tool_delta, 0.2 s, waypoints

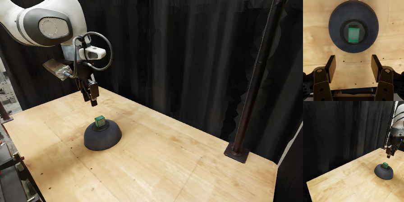R -248 294 528, 1 100 -2, 71 -2 -70, 58. Camera 489, -1 49 87, 100 2 0

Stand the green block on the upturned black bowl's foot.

R497502503502500499499
